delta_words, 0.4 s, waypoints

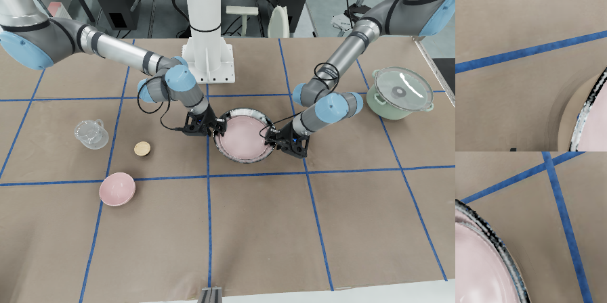R -20 754 422, 33 94 -7, -92 34 20, 55. L 207 755 375, -33 94 8, -92 -34 20, 55. Camera 807, 3 91 41, 100 -3 0

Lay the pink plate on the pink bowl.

R left 5 down 1 away 2 tipaway 0 close 1 L right 8 near 3 tipaway 0 open 1
